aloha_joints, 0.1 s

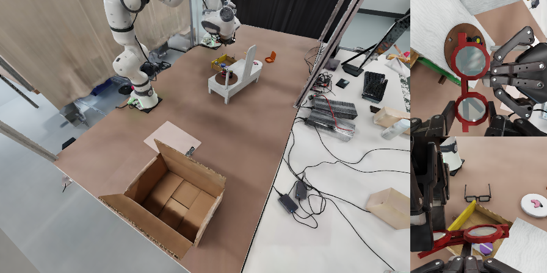R joints 9 7 35 -118 49 130 -97, 363 -3 307, -25 64 -72, 94 35 -2, 0. L joints -48 -8 -17 -140 -56 175 -33, 316 2 330, 27 -67 -69, 26 -64 72, 45. Camera 853 -1111 864, -31 50 -81, 86 51 -2
[-0.833, -0.143, -0.302, -2.443, -0.976, 3.049, -0.576, 0.51, 0.161, 0.119, 0.619, -2.059, 0.863, 2.275, -1.694, 0.00]

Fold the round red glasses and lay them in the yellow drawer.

[-0.830, -0.143, -0.303, -2.436, -0.974, 3.041, -0.578, 0.05, 0.121, 0.081, 0.595, -2.069, 0.872, 2.211, -1.745, 0.00]
